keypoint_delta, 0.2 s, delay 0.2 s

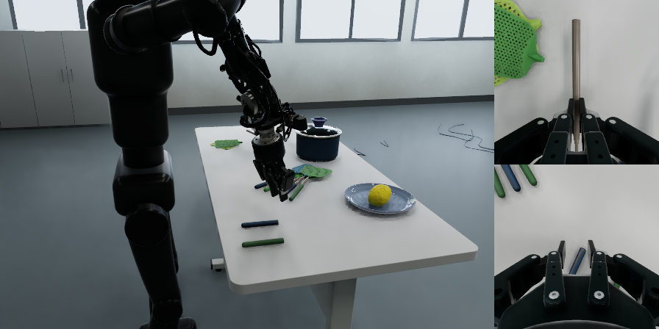R 82 431 951, 22 96 16, 56 1 -83, 33. L 42 449 1596, 8 99 12, 89 -12 43, 9. Camera 509, 0 35 94, 100 0 0

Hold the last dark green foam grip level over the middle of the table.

R480498456508500498498500482 L499498491485501499504498501
